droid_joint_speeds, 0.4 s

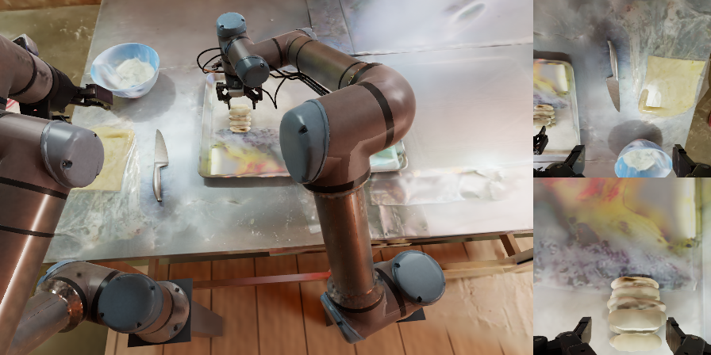R joints 110 -55 79 -113 -90 26, 612 56 91, 0 -1 -100, 9 100 -1, 77. L joints 72 -126 113 -102 -81 -14, 373 371 405, 46 2 -89, 1 100 3, 87. Camera -108 19 927, 47 -3 -88, -8 -100 -1

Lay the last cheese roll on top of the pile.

[-0.45, -0.26, 0.43, -0.17, 0.01, 0.55, 0.11, 0.00, 0.00, 0.00, 0.00, 0.00, 0.00, 0.00]
